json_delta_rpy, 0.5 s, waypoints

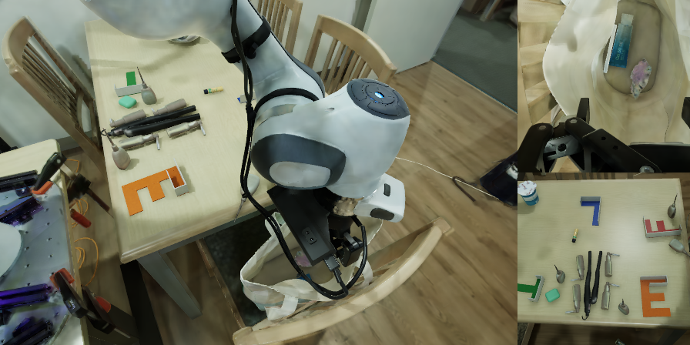R 583 -282 66, -1 -1 -100, 6 100 -1, 86. Camera 353 -426 584, 31 54 -78, 87 -50 0

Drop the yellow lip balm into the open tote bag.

{"arm": {"position": {"x": -2.4, "y": 3.8, "z": 19.1}, "rotation": {"roll": 0.0, "pitch": 0.0, "yaw": -0.2}}}
